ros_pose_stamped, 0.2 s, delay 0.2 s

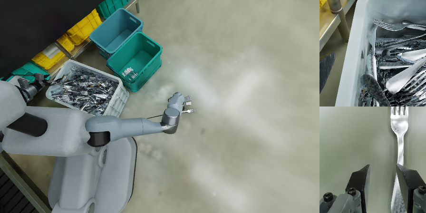R 301 -692 60, 1 -29 -96, -97 -22 6, 29. L 415 339 374, 78 -20 -60, -24 -97 1, 101. Camera -36 -482 1365, 25 1 -97, 5 -100 0
right_pose: {position: {x: 0.3009, y: -0.6924, z: 0.0603}, orientation: {x: 0.776, y: -0.614, z: 0.096, w: 0.112}}
right_gripper: {position: 0.0293}
left_pose: {position: {x: 0.4148, y: 0.3392, z: 0.3739}, orientation: {x: 0.888, y: -0.107, z: 0.444, w: 0.060}}
left_gripper: {position: 0.1014}

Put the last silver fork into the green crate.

right_pose: {position: {x: 0.2754, y: -0.7126, z: 0.0481}, orientation: {x: 0.766, y: -0.627, z: 0.107, w: 0.096}}
right_gripper: {position: 0.0298}
